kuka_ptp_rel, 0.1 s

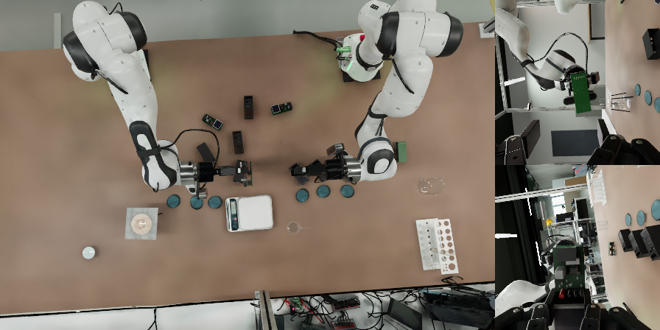R joints 63 21 -38 -127 118 100 -44, 466 -36 279, 1 100 -8, -13 -8 -99, 35. L joints -36 20 22 -129 -104 92 -124, 487 141 291, 0 -100 0, 2 0 -100, 68. Camera 584 -39 1525, -11 1 -99, 7 100 0

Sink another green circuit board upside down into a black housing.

R: PTP_REL {A1 -0.17, A2 0.38, A3 0.15, A4 0.24, A5 0.13, A6 -0.89, A7 -0.83}
R: GRIP(0.0)
L: PTP_REL {A1 -0.22, A2 0.37, A3 -0.60, A4 0.48, A5 -0.75, A6 0.35, A7 0.05}
L: GRIP(68.5)
